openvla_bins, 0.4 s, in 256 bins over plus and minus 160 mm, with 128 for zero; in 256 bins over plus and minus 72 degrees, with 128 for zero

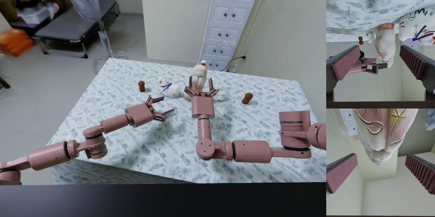R 167 -137 697, 4 -90 44, -100 -8 -6, 80. L 21 -18 699, 79 -29 54, -56 -71 43, 71. Base. Head 0 52. Camera 630, 0 -62 -79

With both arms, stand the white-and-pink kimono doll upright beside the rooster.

126 149 92 128 127 128 254 118 124 110 128 128 128 255 128 128 128 128 128
